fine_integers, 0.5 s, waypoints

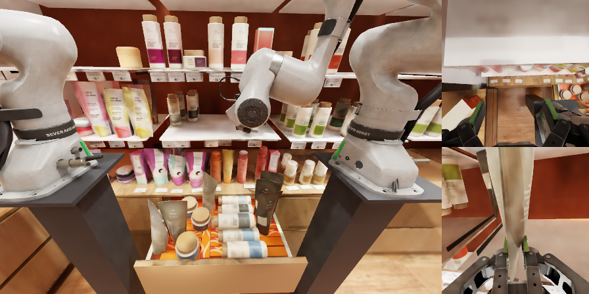R 248 -152 737, 98 -21 -6, 21 98 5, 23. L 137 683 956, 49 -1 -87, 1 -100 2, 91. Camera -427 -3 851, 89 -3 -46, -2 -100 1
24842,-15240,73739,2067,16162,-1227,2270,13651,68298,95649,30249,293,7861,9080

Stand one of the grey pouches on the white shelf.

36806,-17251,73038,1804,15595,-927,4,13652,68293,95649,30249,291,7861,9080
